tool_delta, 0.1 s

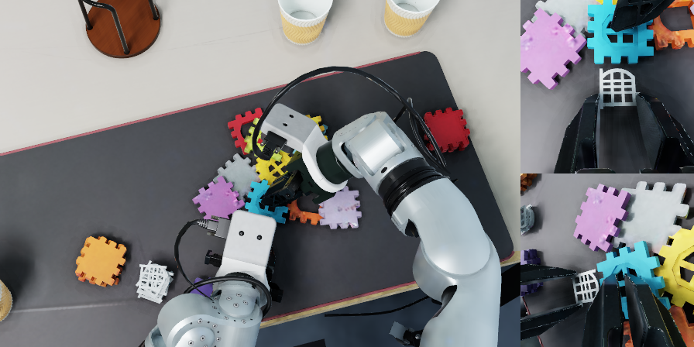R 12 903 277, -67 72 -16, 39 53 75, 6. L -8 914 216, 14 74 66, 97 2 -23, 27. Camera 929, 0 95 32, 100 0 0

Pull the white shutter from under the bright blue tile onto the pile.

R494504502498498502501 L510501483499501499495
